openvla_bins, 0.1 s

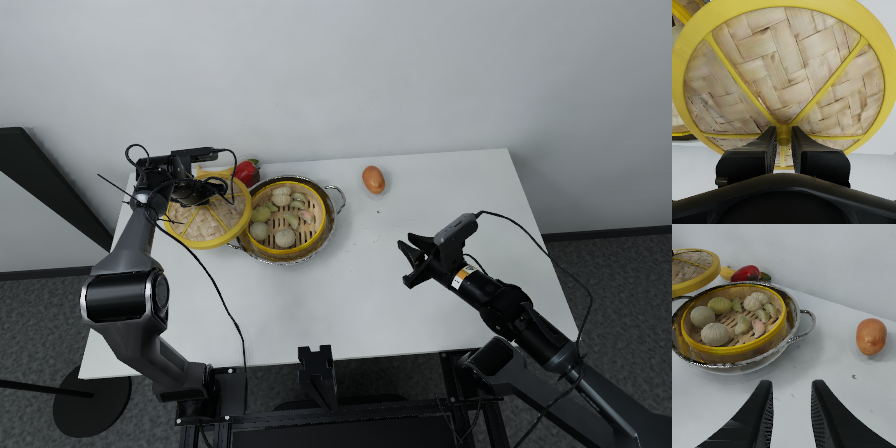R 144 37 730, -56 -44 70, 79 -52 31, 20. L -324 -59 888, -3 17 99, -99 13 -5, 13. Camera 914, -2 -49 -87

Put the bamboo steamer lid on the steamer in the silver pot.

128 128 128 128 128 128 53 148 127 129 128 134 140 0
